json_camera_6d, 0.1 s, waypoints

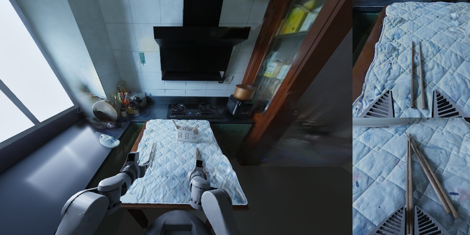R 135 370 676, 15 30 94, 97 13 -19, 11. L -212 291 646, -1 15 99, 100 1 0, 60. Base. Camera 699, 0 -84 -55
{"right": {"position": [0.135, 0.370, 0.676], "rotation": [0.182, -0.945, 0.271, 0.973, 0.132, -0.192], "gripper": 0.011}, "left": {"position": [-0.212, 0.291, 0.646], "rotation": [0.005, -0.989, 0.149, 1.000, 0.006, 0.004], "gripper": 0.060}, "base": [0.000, 0.000, 0.000]}

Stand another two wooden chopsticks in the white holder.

{"right": {"position": [0.131, 0.366, 0.682], "rotation": [0.151, -0.949, 0.277, 0.982, 0.111, -0.155], "gripper": 0.000}, "left": {"position": [-0.211, 0.291, 0.647], "rotation": [0.003, -0.988, 0.151, 1.000, 0.003, 0.002], "gripper": 0.061}, "base": [0.000, 0.000, -0.001]}
